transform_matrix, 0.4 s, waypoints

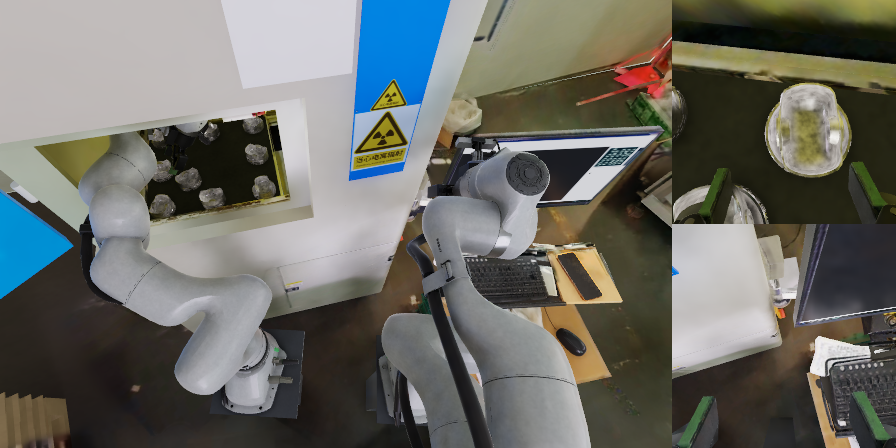R 349 -279 626, 46 1 -89, 3 -100 0, 86. L 588 594 380, -29 55 -78, 90 44 -2, 79. Camera -154 7 1365, 48 0 -88, 5 -100 2
right matrix: 0.886 0.025 0.464 0.349 0.021 -1.000 0.015 -0.279 0.464 -0.003 -0.886 0.626; gripper: 0.086
left matrix: -0.335 0.895 -0.294 0.588 0.703 0.445 0.555 0.594 0.627 -0.021 -0.779 0.380; gripper: 0.079

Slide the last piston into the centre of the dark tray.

left matrix: -0.324 0.891 -0.319 0.557 0.689 0.453 0.566 0.524 0.648 -0.036 -0.761 0.383; gripper: 0.080
